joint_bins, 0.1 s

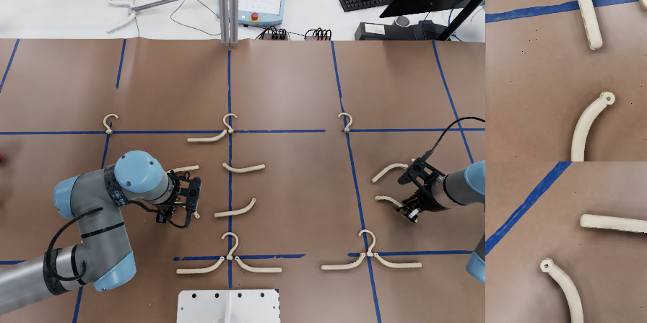R joints 38 -104 106 -54 115 19, 328 -527 22, 0 0 -100, 67 -74 0, 31. L joints -25 -118 -99 -96 -107 26, 358 157 20, 0 0 -100, -99 16 0, 31. Camera 190 -22 798, 36 -3 -93, -3 -100 2

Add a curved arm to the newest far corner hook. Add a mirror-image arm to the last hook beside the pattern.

128 128 128 128 128 128 1 128 128 128 128 128 128 1
